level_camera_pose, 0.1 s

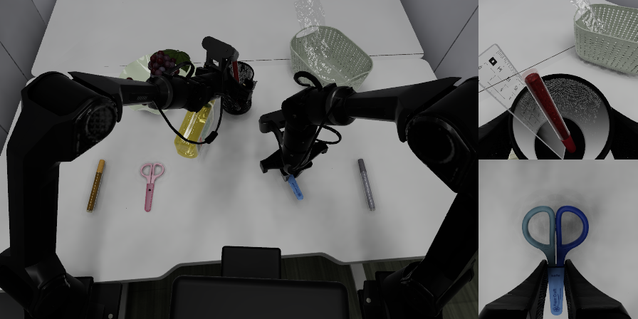R 119 643 373, 0 100 1, 94 -1 35, 16. L 1 585 608, 46 51 73, 84 1 -54, 80. Camera 697, 1 84 54, 100 -1 0
R530661343500600501594499535016 L500646402546551573584501446080

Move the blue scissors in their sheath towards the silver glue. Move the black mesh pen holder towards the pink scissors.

R530660343500600501594499535000 L500646402546551573585501447040
